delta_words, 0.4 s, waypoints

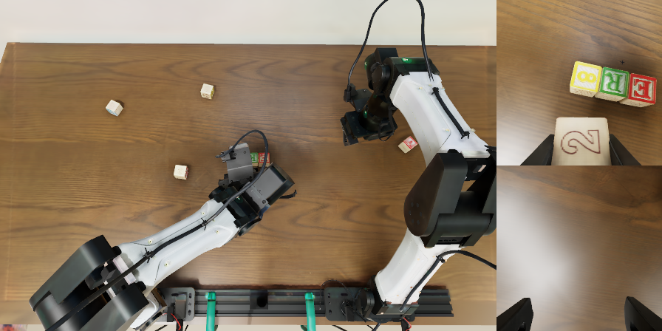R 281 685 315, 1 100 -5, 97 0 23, 60. L -9 699 225, -7 77 64, 98 -8 21, 30. Camera 790, 1 94 34, 100 -1 0

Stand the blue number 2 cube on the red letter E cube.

R right 98 down 6 away 20 tipnear 2 cw 38 open 1 L right 54 up 4 away 11 tipaway 23 cw 8 tipleft 8 close 12
